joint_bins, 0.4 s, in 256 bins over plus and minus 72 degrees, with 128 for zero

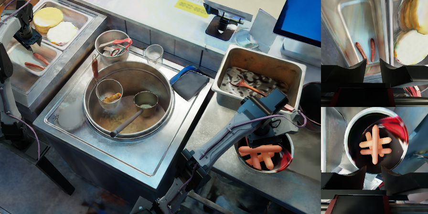R joints -25 112 131 -87 13 32, 351 -522 268, 23 -35 -91, -86 -51 -2, 49. L joints 26 118 106 -60 -17 -51, 394 561 132, 14 40 -91, 98 -19 7, 42. Camera -178 -437 1218, 45 24 -86, 47 -88 0

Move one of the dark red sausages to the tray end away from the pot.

128 128 128 128 128 128 142 127 129 111 144 127 125 122
